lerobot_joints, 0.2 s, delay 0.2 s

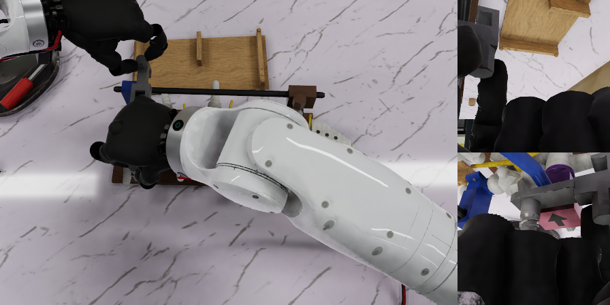R joints -61 -72 30 -98 -58 -8 31, 343 145 128, -31 36 -88, -76 -65 1, 12, tips -9 -133 203, -3 -146 195, -24 -125 103, -9 -127 94, 10 -120 89. L joints 52 -50 -49 -74 48 -49 -12, 497 132 159, -34 -36 -87, 71 -71 2, 11, tips 3 150 191, 4 160 183, -15 136 94, 0 135 82, 16 126 79. Camera 151 -2 700, 35 2 -93, 0 -100 -2
{"right_j1.pos": -61.5, "right_j2.pos": -72.3, "right_j3.pos": 29.5, "right_j4.pos": -98.3, "right_j5.pos": -58.2, "right_j6.pos": -8.3, "right_j7.pos": 31.2, "right_grip.pos": 13, "right_thumb_x.pos": -9.2, "right_thumb_y.pos": -133.3, "right_thumb_z.pos": 203.2, "right_index_x.pos": -3.3, "right_index_y.pos": -146.5, "right_index_z.pos": 194.8, "right_middle_x.pos": -24.2, "right_middle_y.pos": -124.9, "right_middle_z.pos": 103.2, "right_ring_x.pos": -8.6, "right_ring_y.pos": -126.9, "right_ring_z.pos": 94.0, "right_little_x.pos": 9.8, "right_little_y.pos": -120.1, "right_little_z.pos": 89.3, "left_j1.pos": 52.1, "left_j2.pos": -49.6, "left_j3.pos": -48.6, "left_j4.pos": -74.4, "left_j5.pos": 48.0, "left_j6.pos": -49.2, "left_j7.pos": -11.6, "left_grip.pos": 12, "left_thumb_x.pos": 3.0, "left_thumb_y.pos": 150.1, "left_thumb_z.pos": 190.6, "left_index_x.pos": 4.1, "left_index_y.pos": 159.7, "left_index_z.pos": 183.2, "left_middle_x.pos": -14.8, "left_middle_y.pos": 135.7, "left_middle_z.pos": 93.9, "left_ring_x.pos": 0.3, "left_ring_y.pos": 135.5, "left_ring_z.pos": 82.4, "left_little_x.pos": 15.9, "left_little_y.pos": 126.5, "left_little_z.pos": 79.4}

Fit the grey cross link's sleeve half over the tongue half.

{"right_j1.pos": -61.5, "right_j2.pos": -72.3, "right_j3.pos": 29.5, "right_j4.pos": -98.3, "right_j5.pos": -58.2, "right_j6.pos": -8.3, "right_j7.pos": 31.2, "right_grip.pos": 0, "right_thumb_x.pos": -9.8, "right_thumb_y.pos": -133.4, "right_thumb_z.pos": 203.3, "right_index_x.pos": -3.4, "right_index_y.pos": -146.6, "right_index_z.pos": 194.9, "right_middle_x.pos": -24.2, "right_middle_y.pos": -124.9, "right_middle_z.pos": 103.2, "right_ring_x.pos": -8.6, "right_ring_y.pos": -126.9, "right_ring_z.pos": 94.0, "right_little_x.pos": 9.7, "right_little_y.pos": -120.1, "right_little_z.pos": 89.2, "left_j1.pos": 50.5, "left_j2.pos": -51.3, "left_j3.pos": -44.2, "left_j4.pos": -68.6, "left_j5.pos": 53.1, "left_j6.pos": -50.1, "left_j7.pos": -4.6, "left_grip.pos": 0, "left_thumb_x.pos": 2.9, "left_thumb_y.pos": 150.2, "left_thumb_z.pos": 190.6, "left_index_x.pos": 4.2, "left_index_y.pos": 159.7, "left_index_z.pos": 183.2, "left_middle_x.pos": -14.9, "left_middle_y.pos": 135.8, "left_middle_z.pos": 93.9, "left_ring_x.pos": 0.2, "left_ring_y.pos": 135.5, "left_ring_z.pos": 82.4, "left_little_x.pos": 15.9, "left_little_y.pos": 126.5, "left_little_z.pos": 79.4}
